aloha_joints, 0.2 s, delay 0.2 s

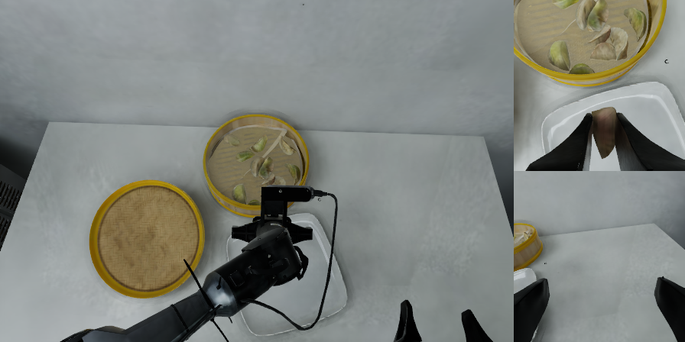R joints -6 -1 1 -1 19 7, 177 -306 161, 96 -9 -26, -12 -99 -8, 102. L joints -53 113 -90 25 55 -64, 340 -22 126, 46 1 -89, 0 -100 -1, 19. Camera 149 0 777, 43 1 -90, 2 -100 -1
[-0.921, 1.975, -1.571, 0.443, 0.966, -1.118, 0.18, -0.102, -0.025, 0.019, -0.020, 0.325, 0.117, 1.00]

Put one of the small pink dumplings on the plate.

[-1.004, 1.980, -1.371, 0.500, 0.741, -1.151, 0.14, -0.102, -0.025, 0.019, -0.020, 0.325, 0.117, 1.00]
